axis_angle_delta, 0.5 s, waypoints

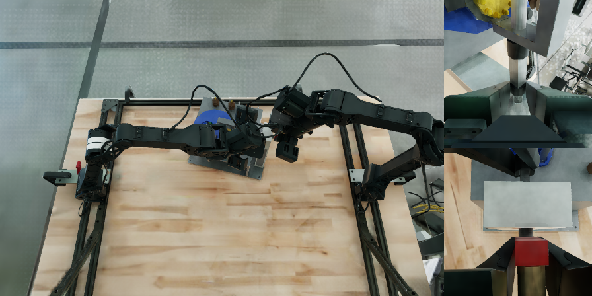R 120 -145 200, 14 39 -91, 97 -25 4, 17. L 136 -69 199, 58 -54 -61, 64 -16 75, 17. Camera -310 19 1023, 43 1 -90, 0 -100 -1

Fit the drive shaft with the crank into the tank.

right position: 0.2 0.8 0.0; rotation: 0.93 -0.37 -0.05 0.2; gripper: 0.0
left position: 0.0 0.0 0.0; rotation: -0.50 0.47 0.73 0.4; gripper: 0.0
